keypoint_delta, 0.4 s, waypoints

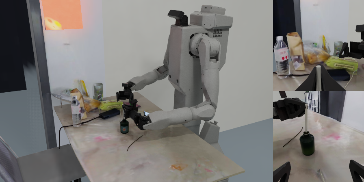R -100 764 1878, -16 17 -97, -99 0 17, 87. L -87 725 1684, -62 -25 74, 77 1 64, 6. Camera 926, 0 34 94, 100 0 0

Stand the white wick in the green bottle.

R500500500504500499495500501 L501525500496498496506498504
